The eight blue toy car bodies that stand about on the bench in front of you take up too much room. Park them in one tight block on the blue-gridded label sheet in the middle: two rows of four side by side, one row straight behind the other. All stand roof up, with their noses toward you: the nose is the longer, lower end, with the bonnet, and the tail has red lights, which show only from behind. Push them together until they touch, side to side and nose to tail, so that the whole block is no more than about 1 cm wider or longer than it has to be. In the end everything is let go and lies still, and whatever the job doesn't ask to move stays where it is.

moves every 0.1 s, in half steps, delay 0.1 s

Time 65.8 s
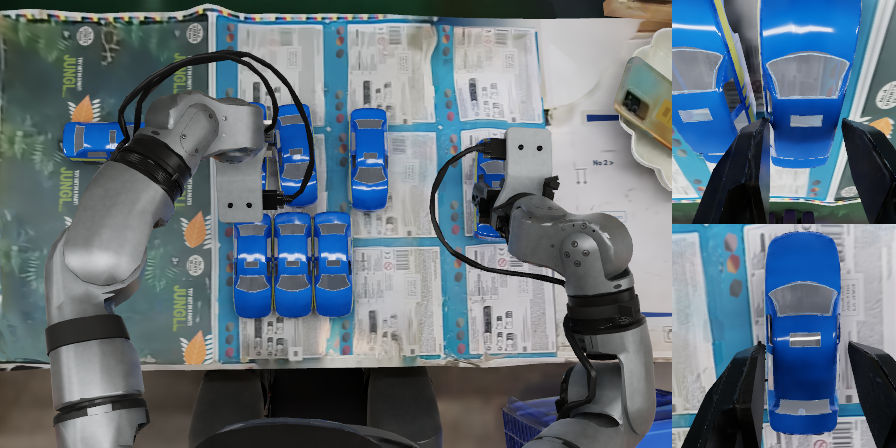C582 R556709288500592540600501499043e567662231 L479710300499599515400499501040e457643262

R498498500500500500488
R498498500500500500488
R498498500500500500494
R500498502502500500494
R500486502502500500494 L506500500
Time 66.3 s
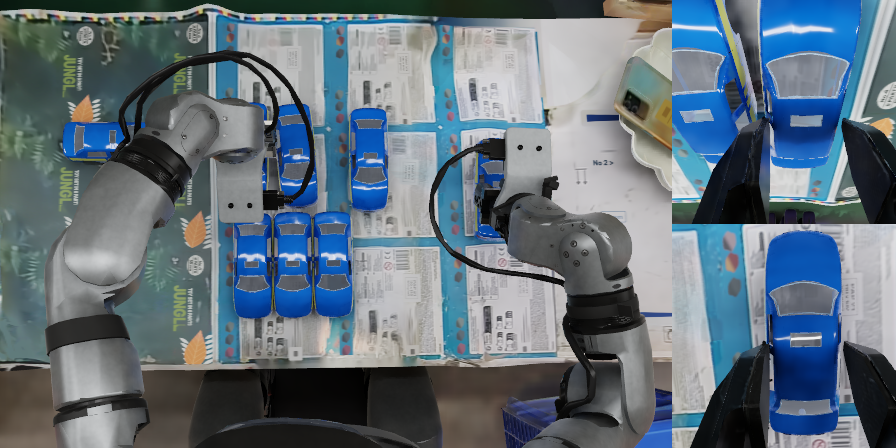C582 R556709288500592540600500499040e567662231 L479710300499599515400499501040e457643262

R500474502502500500504 L512500497
R500480500 L512500497
R496476500500494502500 L514498497
R494472498500488502500 L518498497
R494464496500482500500 L522498497
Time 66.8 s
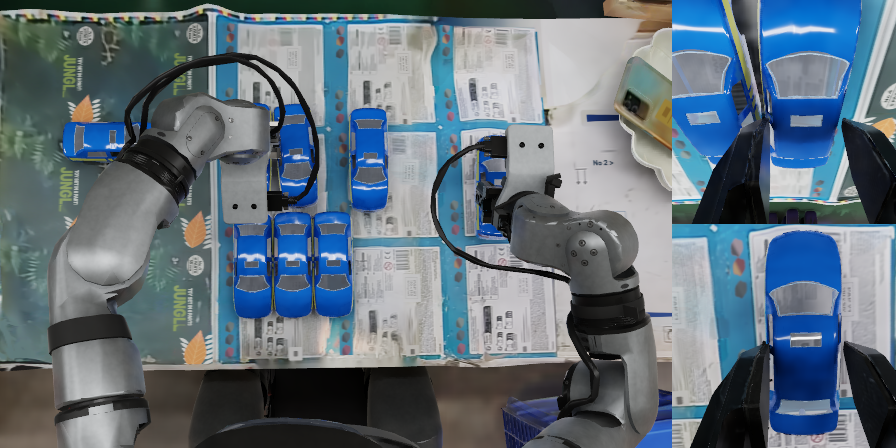C582 R556706288500592540600500501040e568661231 L480710300498599516400498501040e458643262

R494474496500486502500 L518498499
R492474496500486502500 L518498497
R492472496500486502500 L516498499
R492464496500484500500 L518498499
R492466494500482502500e518464505 L520498497
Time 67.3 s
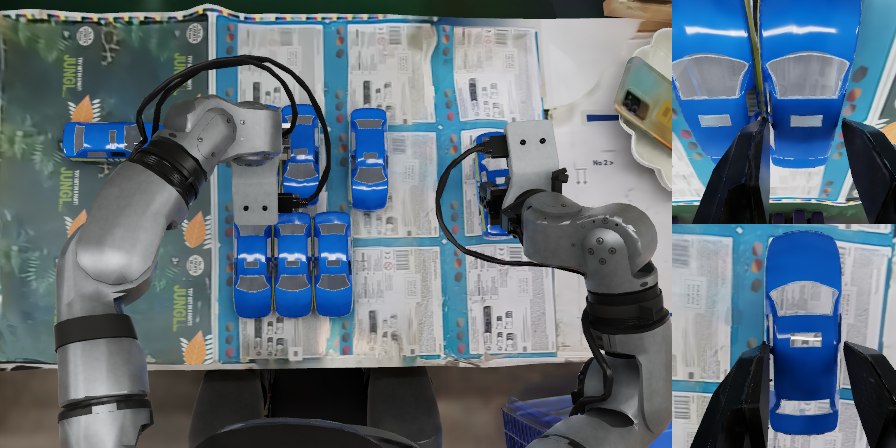C582 R555700288496591540599499511040e570657232 L482710299498599516400498501040e459644262

R492474496500486502500e518466501 L516498499
R490488495500476502500 L520496499
R475500491498464504500 L528498496
R485500491500458498500 L532498496
R487500489500456496500 L532496496
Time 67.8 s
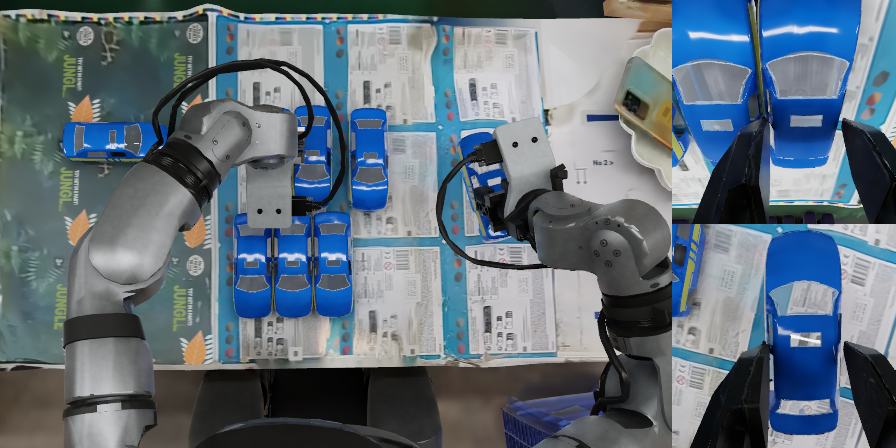C582 R551695287485591538595502532040e573651233 L487710298498599515400498502040e462644262

R487500491500456498500e518456497 L526496499
R486502493502454498500e516456497 L522496499
R485504491502454498500 L516496501
R479506489500454500500 L512494501
R486502493502454500500 L508494502
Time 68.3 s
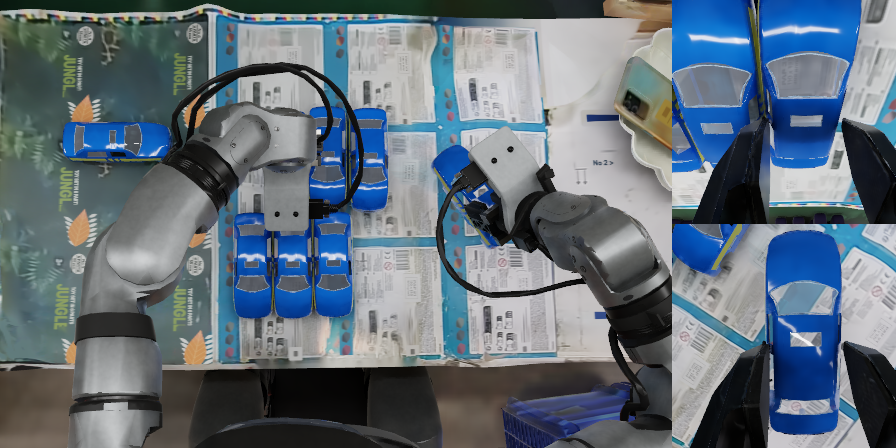C582 R546695284473592530578502562040e576643233 L491710298498599515400498501040e464645262

R486500493502454500500 L506494502
R488502493502454498500 L506494502502500498514
R486500493502454498500 L506494502
R490502495502462498500 L506484502
R494502496502468498500 L504476500500500498491
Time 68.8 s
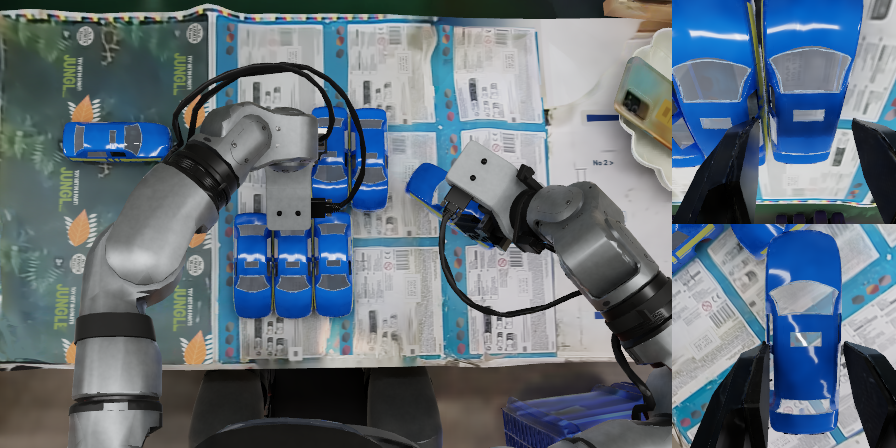C582 R541695282463591519552503586040e576640234 L492710298498599516400498501052e464644262

R498500498502472498500 L502468500500500498490
R500498502502480498500 L500474498500500500494
R500498502502478498500 L496476498500496500500
R498500500502476500500 L490474499498492498500
R496500498502472500500 L488472501500488498500
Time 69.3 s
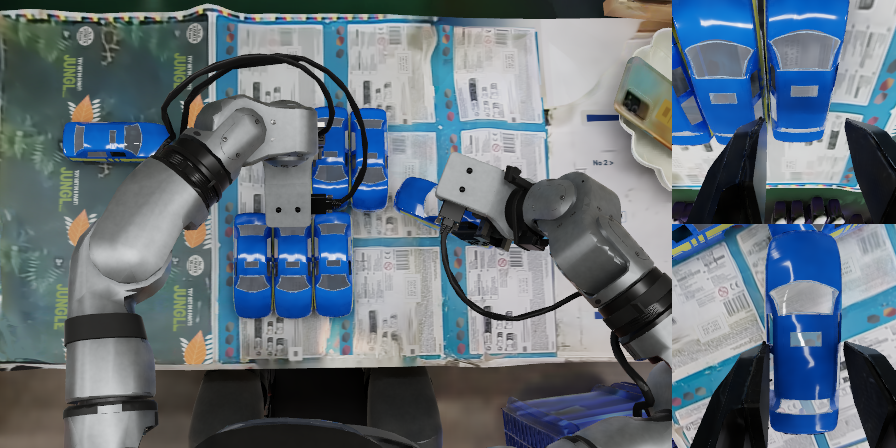C582 R539695280460591511533503594040e576639235 L491704298498599516400498499044e462642263

R494500498502470500500 L482482499500482498516
R492498500504470500500 L476494499500478498516
R492500500504472500500 L474500501500476496510
R492500498502470498500 L474502499500474498500
R492500498502468498500 L472502500500474498500
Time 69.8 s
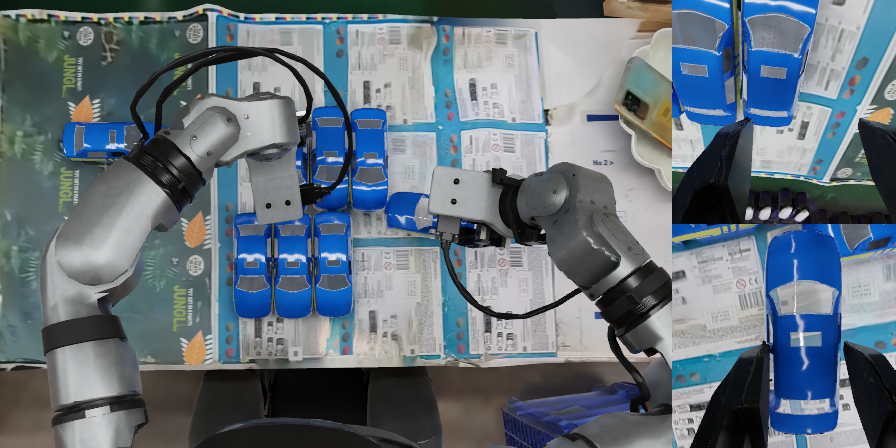C582 R536696278458591502510503599040e575639236 L486701299496599516401499485059e456641262

R494500498502470498500 L472502500500474498500
R496500496502472500500 L472502500500474496500e475516491
R494500496502470500500 L472502500500472496500e475516491
R492498498502470500500e492514508 L472500504502474498500
R492500498502470500500e491516511 L470496508502476500500
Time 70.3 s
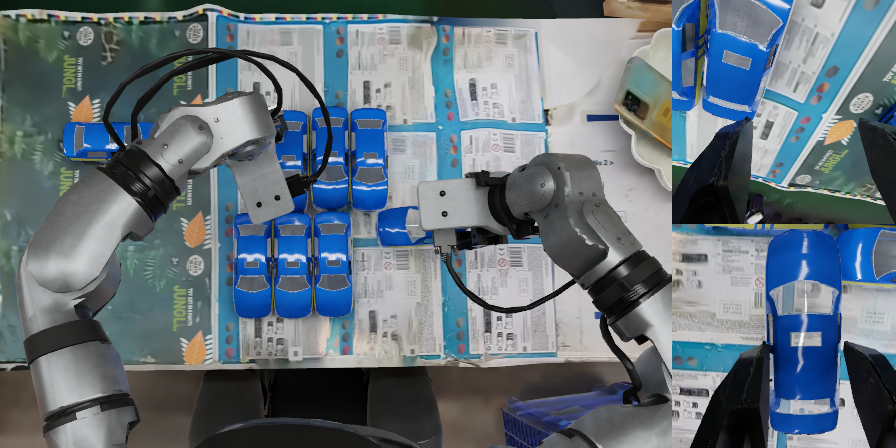C582 R533696276459591492486503599040e573640238 L479702298494599514406500465059e451643260

R492498500502470500500 L468500504502474498500
R496498502502472500500 L470502502500474498500
R492498500502470500500 L470502500500474498500
R494498496502470500500 L472500502500474498500
R494498496502470500500 L470500502502474498500
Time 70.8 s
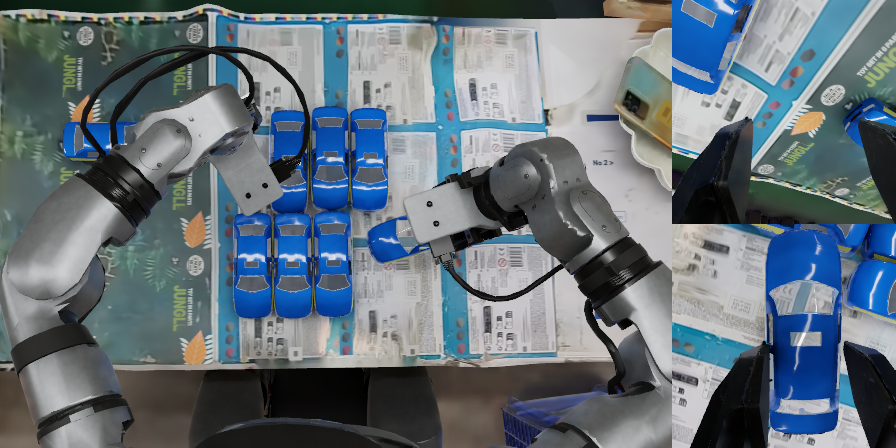C582 R530696275461590482463503593040e571643241 L472702300491599514415500448059e447643259

R494500496502470500500 L472502502502474496500
R492500498502470500500 L470502500500474496500
R492500498500472500500 L470502502500474498500
R492498498500470500500 L470500502500474498500
R492500496500470500500e485488521 L468502502502472498500
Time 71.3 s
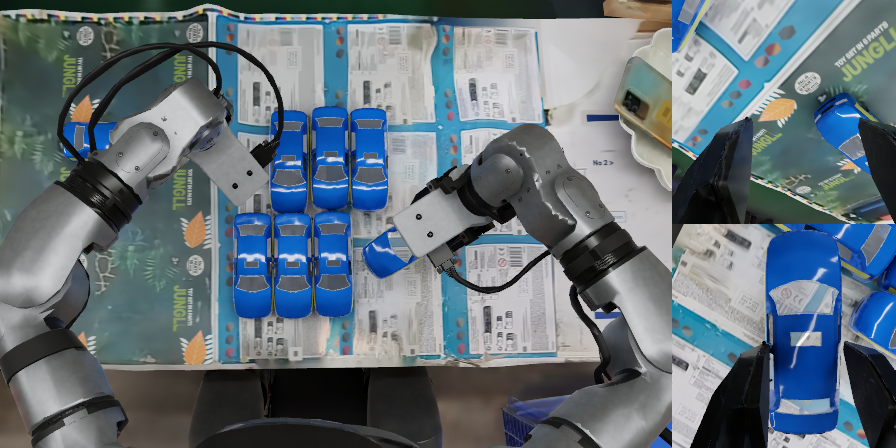C582 R528696273467591474442502582040e568644244 L466702300490599513426501432059e443644257

R492500496502470500500e485484521 L468502502502472498500
R492502492500472500500 L470502502502474498500
R491502490498470500500 L470500502502474498500
R490500493498470502500 L468500500500474500500
R492498496500470500500 L466500502500472500500
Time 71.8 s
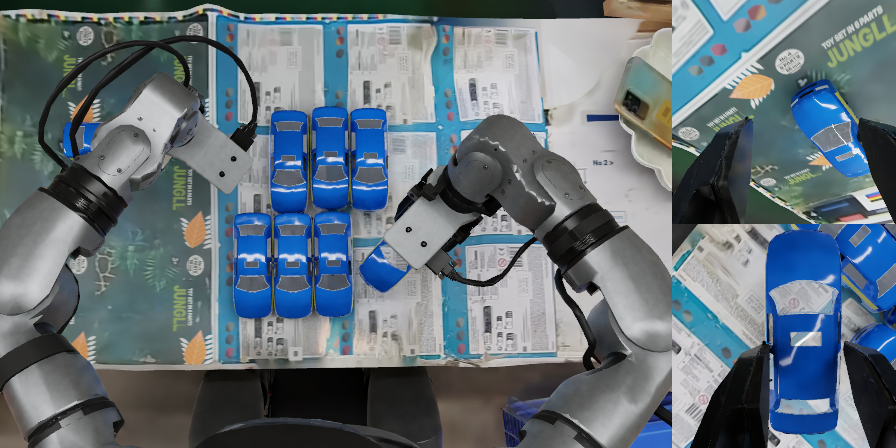C582 R525696271474591467424502565040e565642248 L459702301488599512441502419059e441644256

R492498498502470500500e479488521 L466502502500472498500
R492498498502472500500e479482521 L464502502502472498500
R492500494498472500500 L464502500502472500500
R487504491496472502500 L464502502502472500500
R488500495498472502500 L466502502502474500500
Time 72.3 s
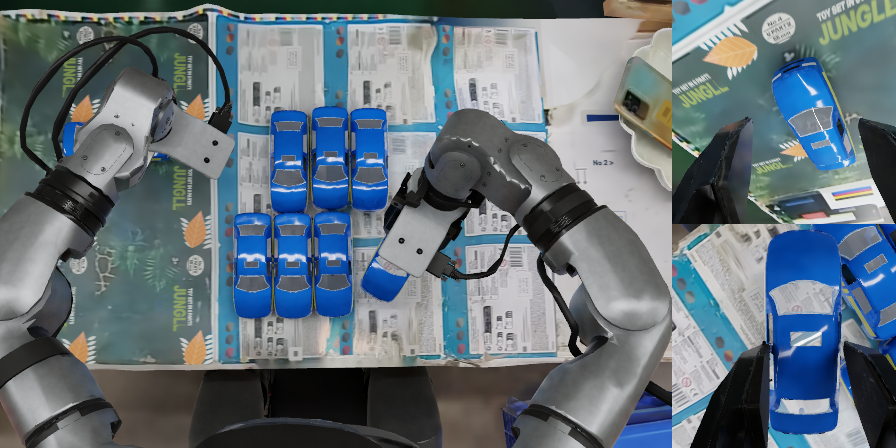C582 R524696270482591463412502548040e561641252 L454702301486599510456503410059e440644255

R492498498500474502500 L466502502502474500500
R494498500502476500500e477482517 L468502502500476500500
R494498500502478500500e477478517 L470502500500478500500
R494500496498480500500 L472502500500480500500
R496502494496488502500 L482502499500488500500
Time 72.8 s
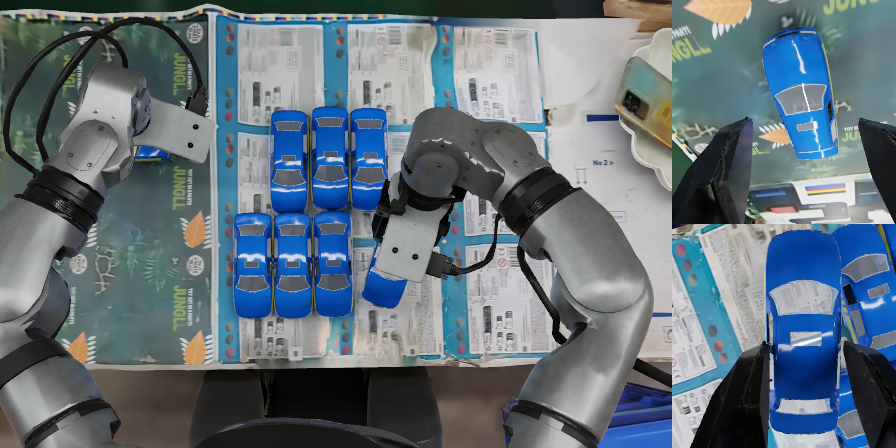C582 R521696268491591459403502526040e555639256 L447702302484598508474504404059e439645255

R496498500500490502500 L482502499500488500500
R496496502502490500500 L482502499500488500500
R494496502502488500500e481480513 L482502499500486500500
R494498502500488500500e479478513 L482504499500486500500
R498500500498490500500 L484504499500488500500
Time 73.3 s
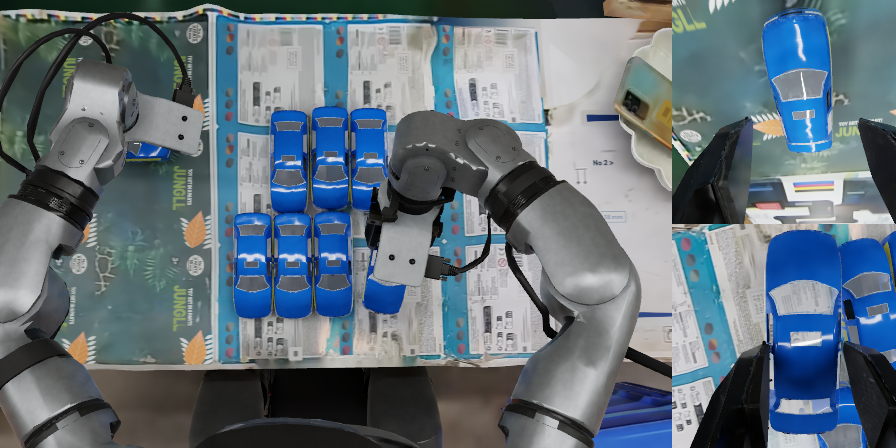C582 R520696267495591458401502516040e553639257 L445702302484598507481504402059e439645255

R496502498498492502500 L486504499500490500500e498492500
R496498502500494502500 L486504499500492500500e498492500
R496498504502494502500 L486504497500492502500
R496498506502494500500e482484509 L484502497500492502500
R496498506502494500500e480482509 L484500499502492502500
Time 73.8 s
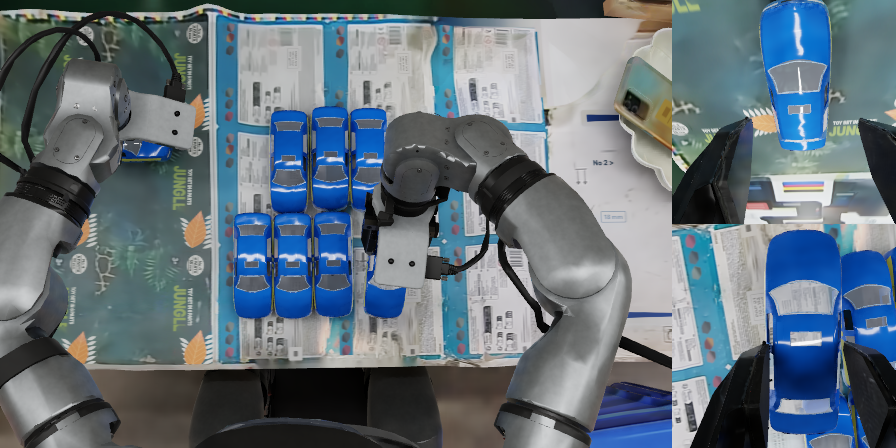C582 R520696266498590457400502509040e550638258 L443703302484599505488504401059e439644255

R498498504500494500500 L484500501502492502500
R498500500498494500500 L482500501502490502500
R494498504500492500500 L482502501500490502500
R494498504502492500500 L484502501500490502500
R496496506502494502500 L486502501500490502500
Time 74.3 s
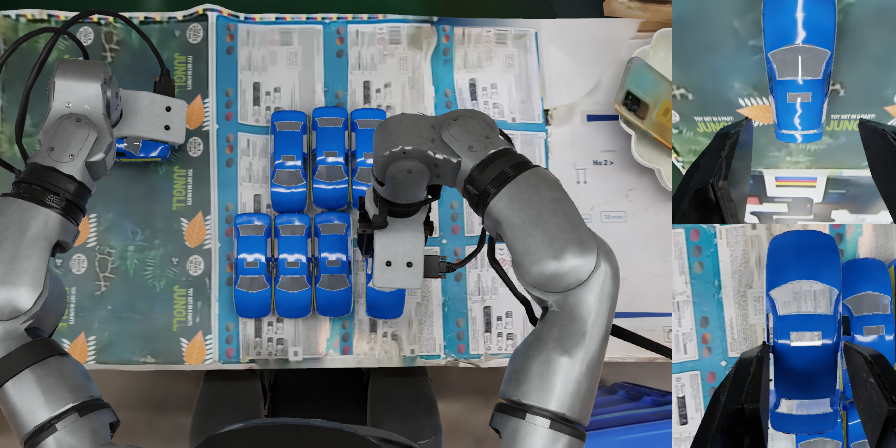C582 R519696265502590456400502501040e547636260 L440703302483598505494504400059e439644255

R498496506502494500500e486486505 L488500501500492500500
R498498506e486486505 L490500499
R498498506 L494500498
R500500506
R498498508 L494500498
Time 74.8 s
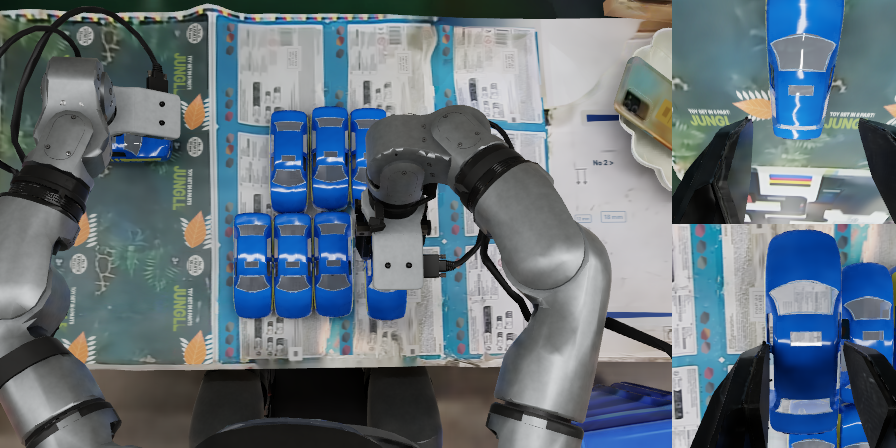C582 R519696265504590457400503495040e545635261 L439703302483599504499504400059e440644255

R498498506 L494500500
L496502500
L496502498
hold
hold
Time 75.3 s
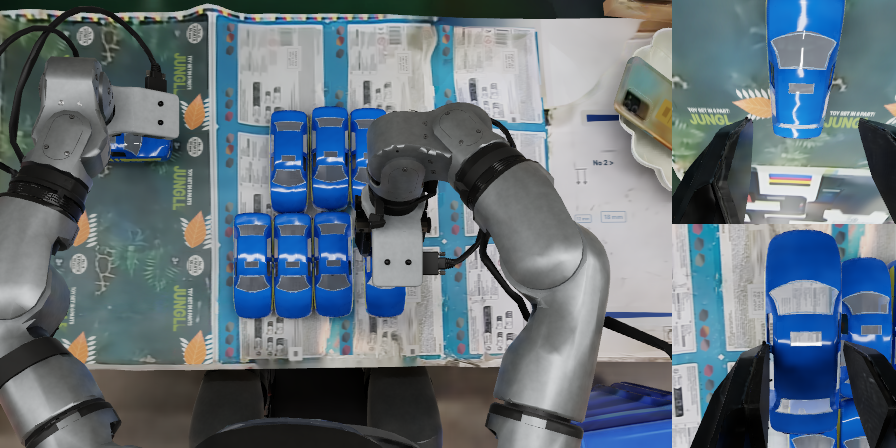C582 R518696266503590457400502497040e545635261 L438703302484599504499504400059e440644255

hold
hold
R500510496 L498506502
R498522494 L498514502
R499534490502500500500 L500520502
R501536490 L500520502
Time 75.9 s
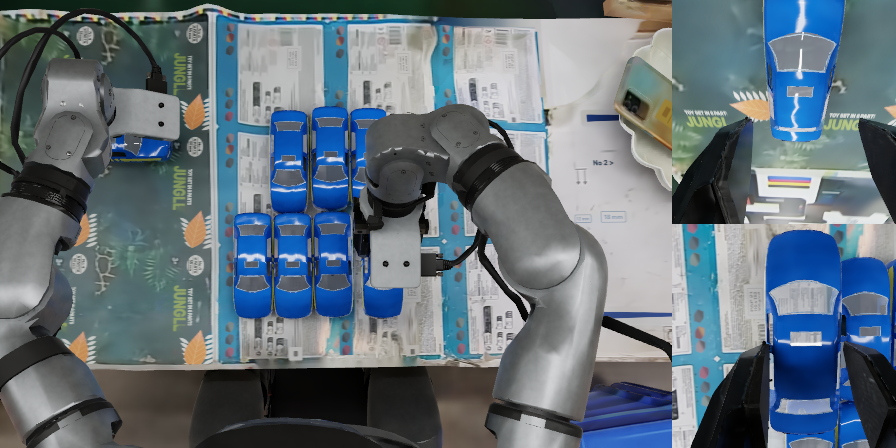C582 R518697266503590457400502497040e544635261 L438704302483599504499504400059e440645255

R504534496 L500520504
R502534498 L500520502
R502536500 L500520502
R504528500 L498516502
R502524502 L500514502
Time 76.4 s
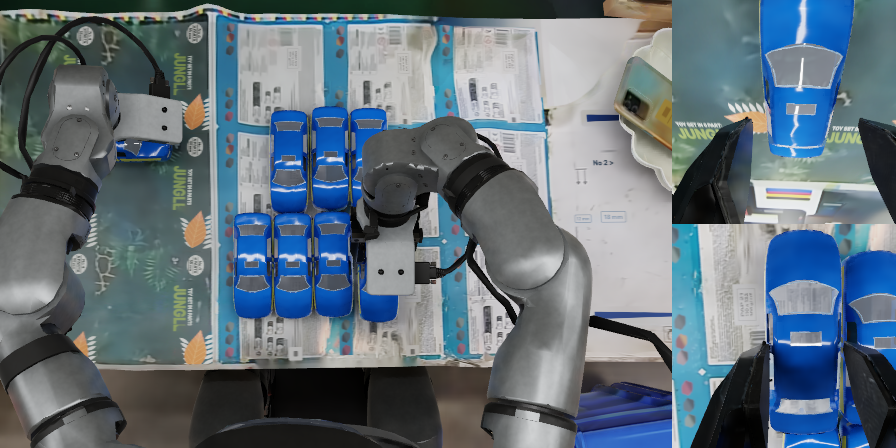C582 R518705264502591458400501497040e543640260 L438709302483599504500504400059e442647256

R498524504 L498514500
R494518506 L500512500
R496512508 L500508500
R500504506
hold
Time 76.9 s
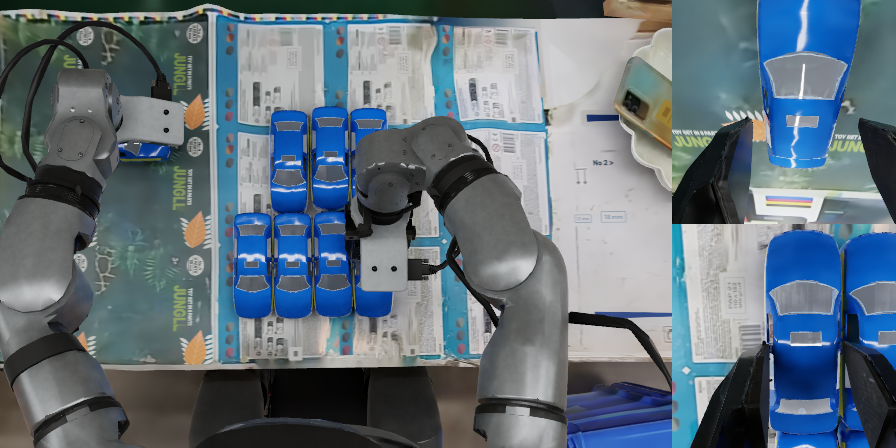C582 R516708266503591459400501497040e539644260 L438711302484599504500504400059e443648256

R502502498500500500514 L500500502500502502494
R502504496 L500500502500502502494
R504504496 L500500500500500502488
R506502498500500498491 L500500500502500500488
R504502498500500498490 L500500500502500500488
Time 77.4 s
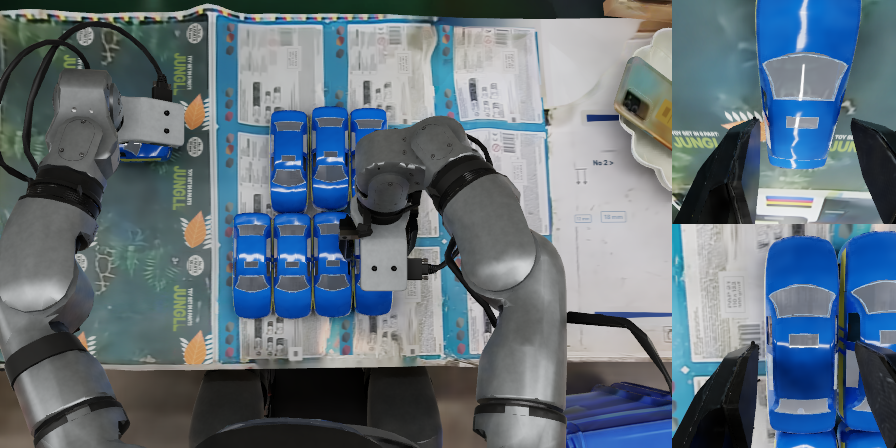C582 R516708266503591459400501496053e539644260 L438711302483598504499504400051e443649256

R502502498500500498493 L500500500500500500488
L500500500500500500488
L500500500498500500488
L500500498500500500494
L500500498500500500494
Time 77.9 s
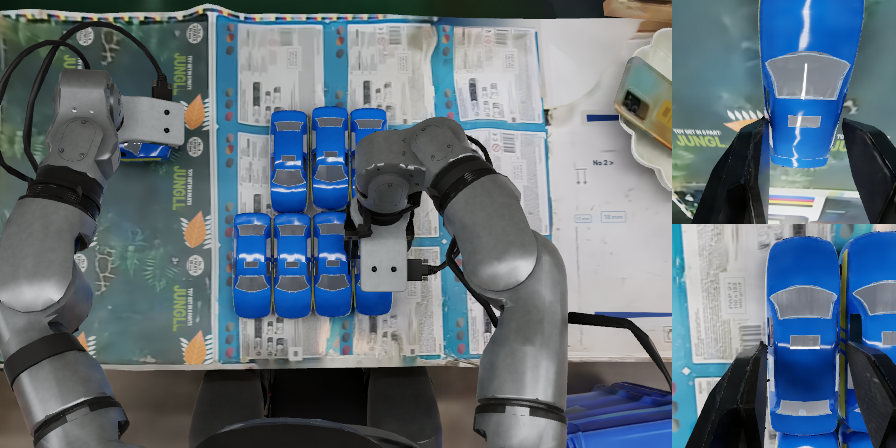C582 R516708266503591459400502497043e539644260 L438711302483598505499505400041e443648256

R500480500 L500488500500500500494
R500460500 L502476500500500500504
R502450500498502502500 L510460499500510500500
R504452498 L518448501502520500500
R508470498498504502517 L524452503502524500500
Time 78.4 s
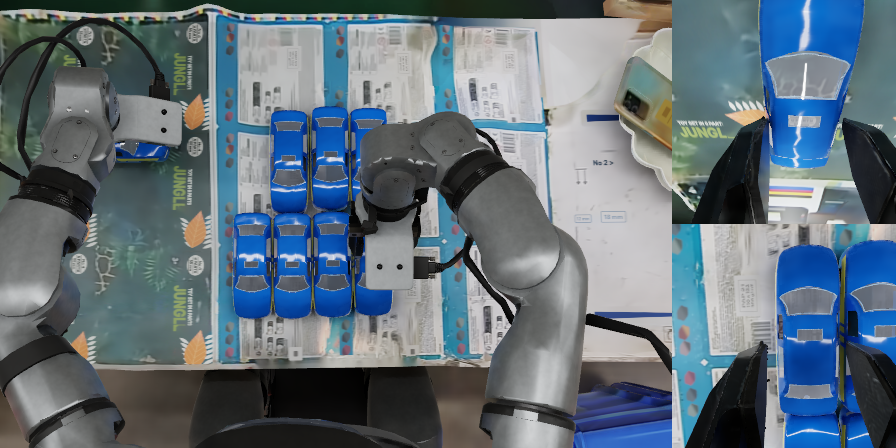C582 R518703266503591459400502497043e543639260 L438707302483598505496504400041e441646255

R508484498500504502517 L522460503502520500500
R508494498500506502510 L520466503500518500500
R510496501 L518466501500518500500
R510496503500504500500 L516470503502516500500
R514496503500504500500 L522480501502522498500
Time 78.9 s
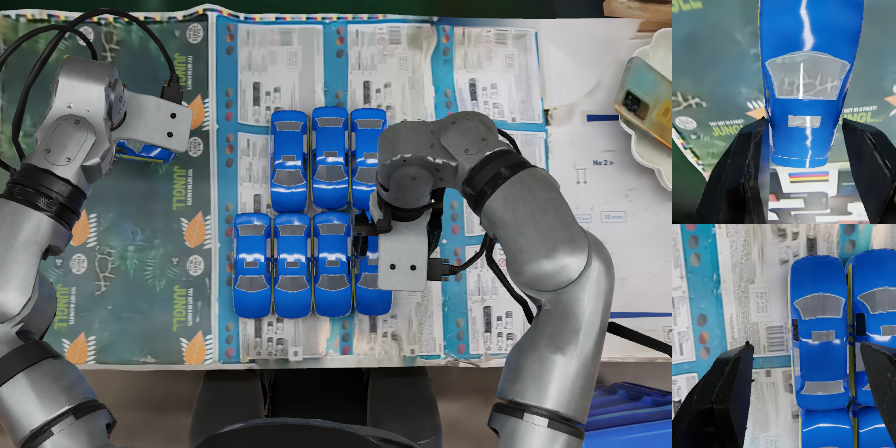C582 R520700265502591458400502501059e547636260 L442699301484598507482504402041e438642254

R520496501500508500500 L530488502502530498500
R518496501500508502500 L528492502502530500500
R518498499500506502500 L530492504502532500500
R518498499500506502500 L532492504504534500500
R518498499 L528492504504530498500
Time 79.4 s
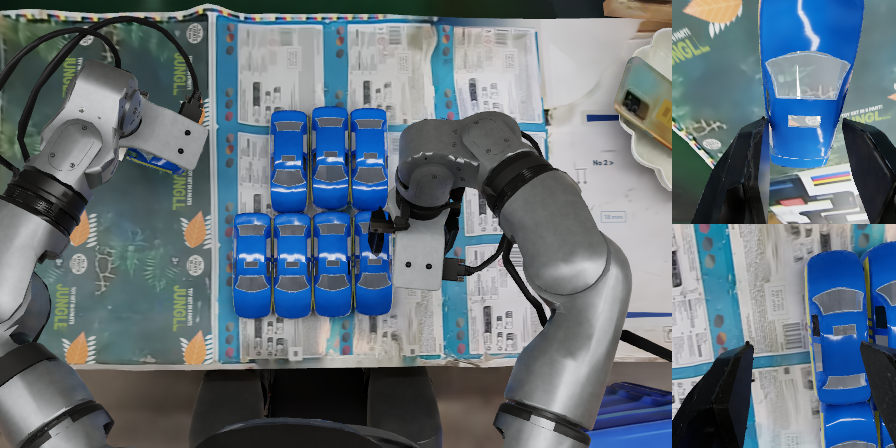C582 R525699266500591458400502506059e550636259 L447698300485599509463502407041e437641254

R518498499500506500500 L532492502504532498500
R520498499500506500500 L532492504504534498500
R520496499 L530492504504530498500
R520498499500506502500 L532492504504532498500
R522498499500506502500 L536492504504534498500
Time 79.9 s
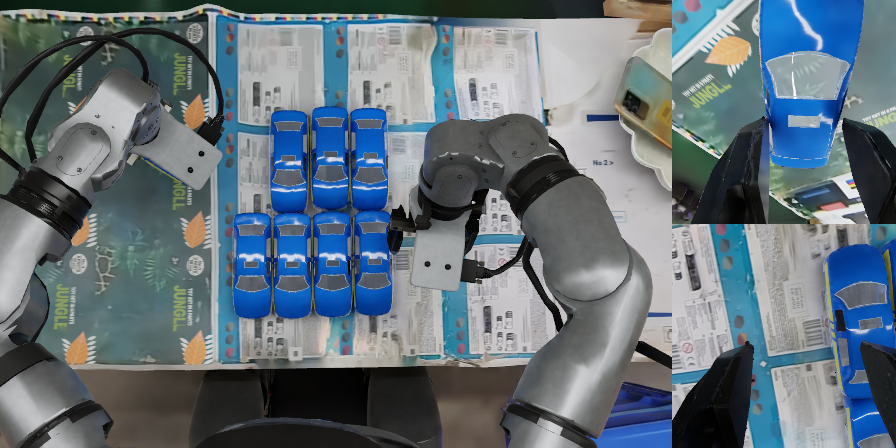C582 R529699266498591459401503511059e553635258 L452698300488599512443503418041e437640254

R520498501500506500500 L534492504502532498500
R518496501500506500500 L536494502502532498500
R522496501500506500500 L538494502502534498500
R520496501500508502500 L532492502504530498500
R520498501500508502500 L534492504504532496500
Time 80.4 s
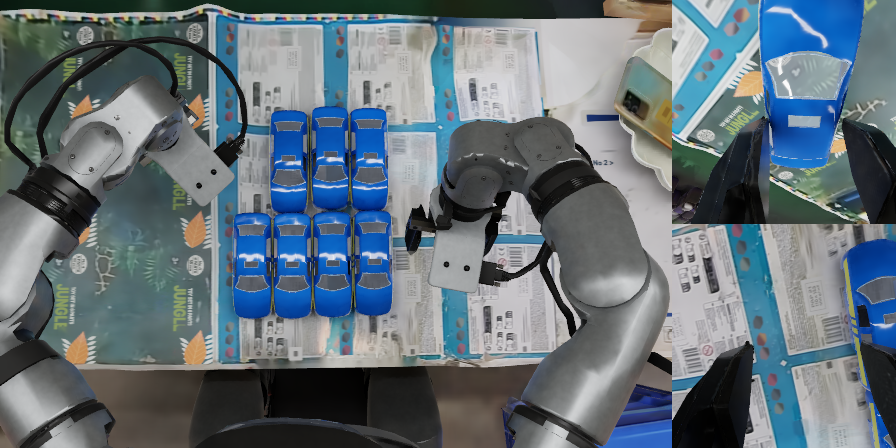C582 R534699265496591459401503515059e556634256 L459698299492599514425503434041e438640255

R520498503500508502500 L534492504502534496500
R518498503500506502500 L532494502502530498500
R518496503500506502500 L532494502502528498500
R520496501500508502500 L532492502502530498500
R520496501500508502500 L536492502502530496500
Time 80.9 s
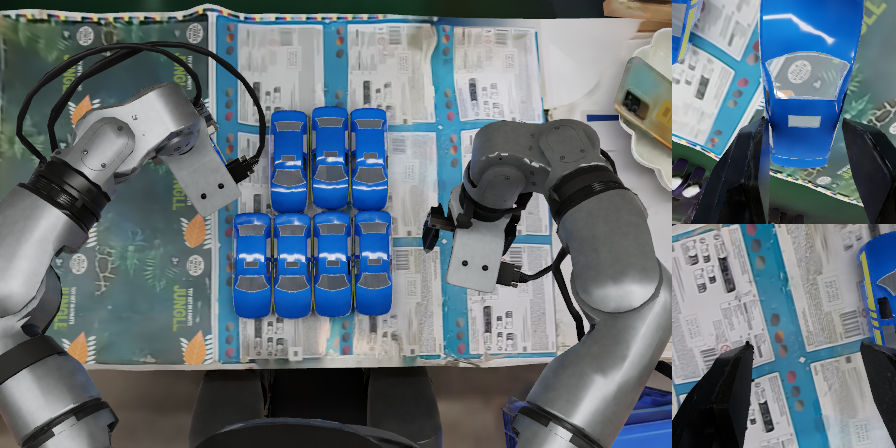C582 R539698265494591459402503520059e558634255 L464698299495599515412503453041e440639256

R518496501500508502500 L530494502502528498500
R514496501500506502500 L528494502502526498500
R514498501500506502500 L526492503502524496500
R514498501500506500500 L524492503502522496500
R510498501 L518494503502514496500
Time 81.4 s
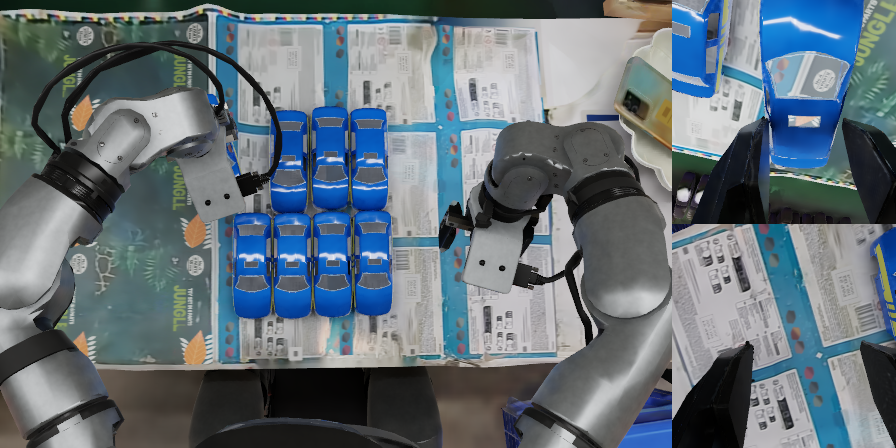C582 R543698265492591459403502524059e560635253 L469698299499599516404504471041e443639258

R508498502e510508493 L518494503502514498500
R508498502500504502500e508508494 L516492503502512498500
R506496506502506504500 L520492503502514498500
R506494508 L520492503502514496500
R506496504 L518492503502512496500
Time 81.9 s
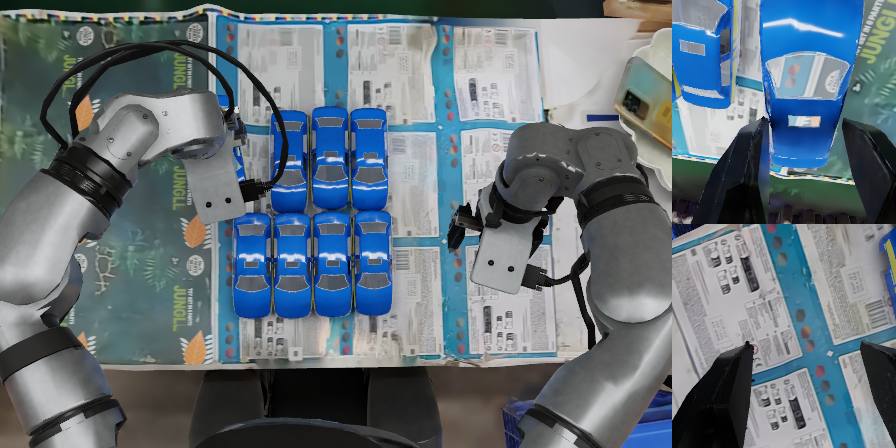C582 R545698265491591459403503526059e561636253 L472698298500599515402503481041e444639259

R506496502500504502500 L516492503502512496500
R508496502 L516494503502512498500
R506498502 L516494503502508498500
R506498502500504500500 L514492503502508496500
R506498502 L514492503502508496500
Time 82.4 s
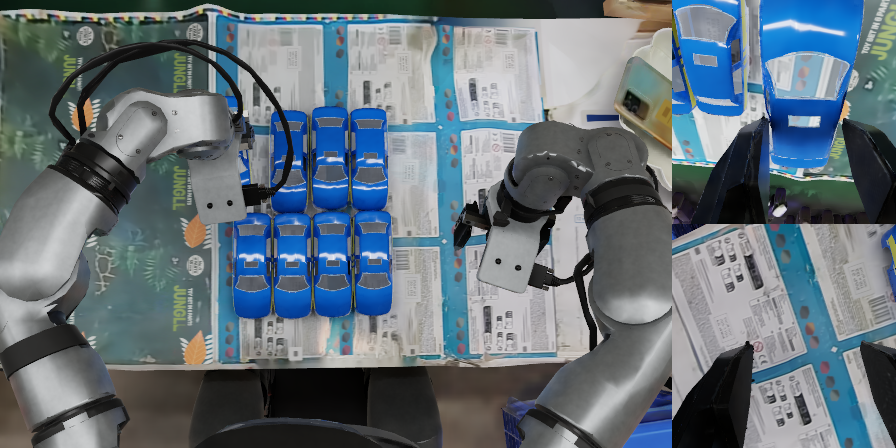C582 R546698265490591459404502528059e562636252 L474698298502599515401504489041e446639259

R508498502 L516492503502512496500
R508498502500504500500 L518492503502512498500
R510498501500506502500 L518492503502512498500
R508498502 L518494503502510496500
R508498502 L516494503502510496500
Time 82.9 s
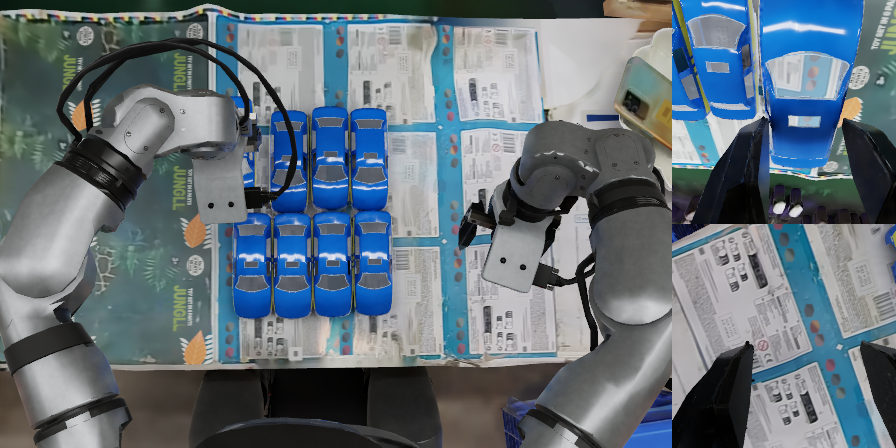C582 R548697266489591459405502530059e562636252 L476698298503599515400504497041e448638260

R506498500 L512492503502506496500
L508492504
L508492504
L506492504
L506492504
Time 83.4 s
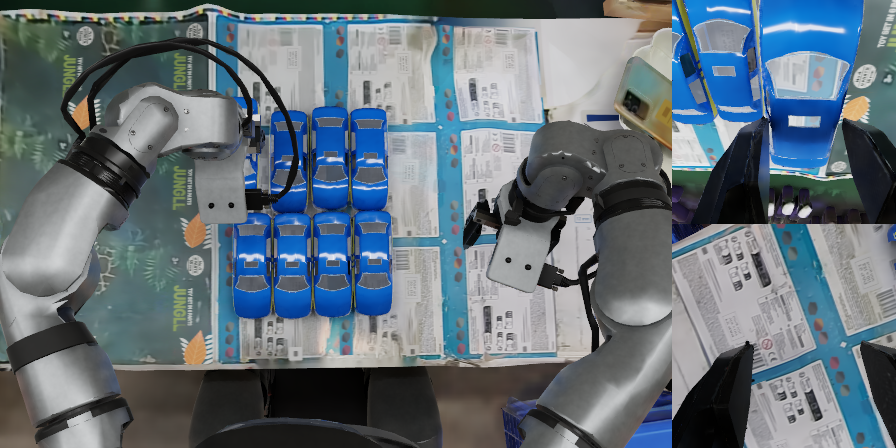C582 R548697266489591459405502530059e562636252 L477698298504599515400504501041e448638260

L506494504
L506494502
L504496502
hold
hold
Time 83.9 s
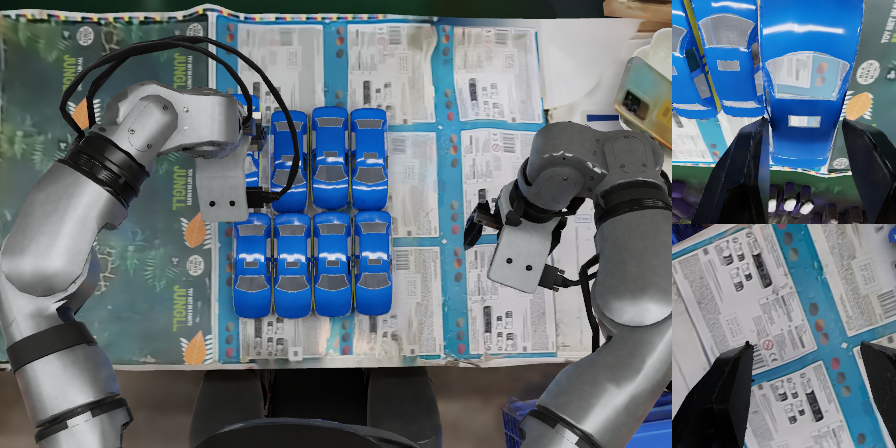C582 R549697265489591459405502531059e562636252 L477697299506599516400506501041e449638260

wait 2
L504522500
L506546502
L502560502
L492562502
L488550503
L490540503
